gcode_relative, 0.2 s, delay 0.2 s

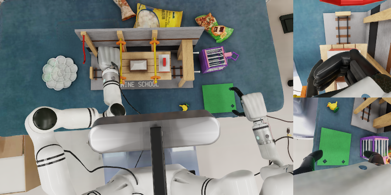R 293 -376 149, 34 39 -85, 91 8 40, 89, tips -2 79 137, -11 157 146, -18 70 92, -34 75 80, -51 77 69. L 487 117 189, 2 1 -100, 99 -10 2, 88, tips 2 78 136, 15 155 146, 20 69 88, 37 74 78, 53 78 69. Camera 193 3 1127, 15 -1 -99, -10 -100 0

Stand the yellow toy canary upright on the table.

T1 G91 G1 X0.0 Y0.0 Z0.0 A0.0 B0.0 C0.0 S94.4
T2 G91 G1 X-0.3 Y-0.2 Z5.3 A0.0 B0.0 C0.0 S94.0
